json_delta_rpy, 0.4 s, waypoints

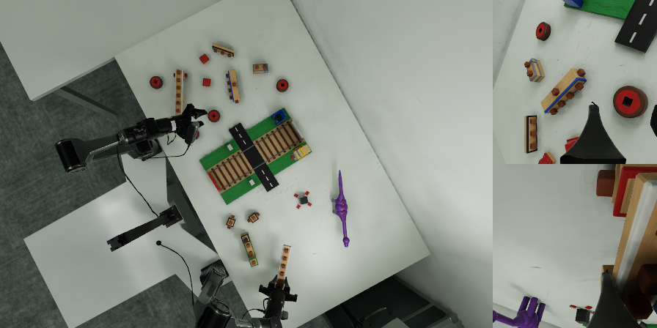R 225 -433 65, 44 28 -85, -75 63 -19, 31. L 255 275 135, 76 -7 -65, -60 -44 -66, 47. Camera 294 -5 1331, 2 4 -100, 88 -47 0

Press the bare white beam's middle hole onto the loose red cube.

{"right": {"position": {"x": 2.4, "y": 2.3, "z": -6.8}, "rotation": {"roll": 0.1, "pitch": 0.1, "yaw": 0.5}, "grip": 0.00}, "left": {"position": {"x": -0.1, "y": 0.0, "z": 0.1}, "rotation": {"roll": 0.1, "pitch": -0.1, "yaw": 0.0}, "grip": 0.48}}
